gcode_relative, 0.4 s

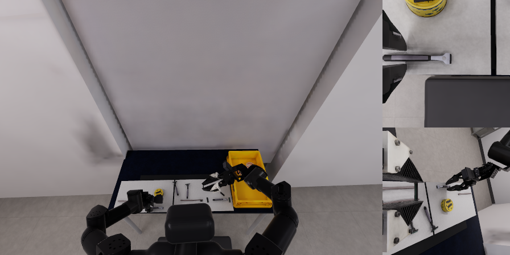R 474 -83 242, -9 84 -54, 98 -3 -20, 38. L 406 309 23, 8 -12 -99, -100 -2 -8, 21. Camera -55 -47 1398, 69 4 -73, 2 -100 -4

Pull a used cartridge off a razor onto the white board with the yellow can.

T1 G91 G1 X0.0 Y0.0 Z0.0 A0.0 B0.0 C0.0 S0.0
T2 G91 G1 X-3.7 Y5.7 Z36.7 A0.2 B0.2 C0.1 S23.2
